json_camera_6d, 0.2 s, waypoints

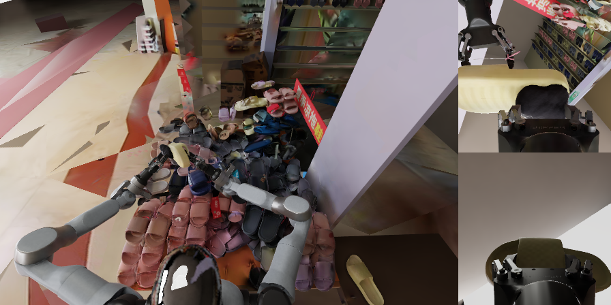R -202 1 968, -74 -59 -32, -22 -24 95, 77. L -306 -4 1031, 64 -75 17, -48 -20 86, 72. Camera 1274, 3 -70 -71
{"right": {"position": [-0.202, 0.001, 0.968], "rotation": [0.631, -0.775, -0.045, -0.222, -0.236, 0.946], "gripper": 0.077}, "left": {"position": [-0.306, -0.004, 1.031], "rotation": [0.606, 0.629, 0.488, -0.476, -0.205, 0.855], "gripper": 0.072}}

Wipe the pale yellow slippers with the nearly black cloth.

{"right": {"position": [-0.204, 0.001, 0.967], "rotation": [0.627, -0.778, -0.044, -0.226, -0.236, 0.945], "gripper": 0.050}, "left": {"position": [-0.283, 0.005, 0.999], "rotation": [0.603, 0.635, 0.482, -0.460, -0.216, 0.861], "gripper": 0.046}}
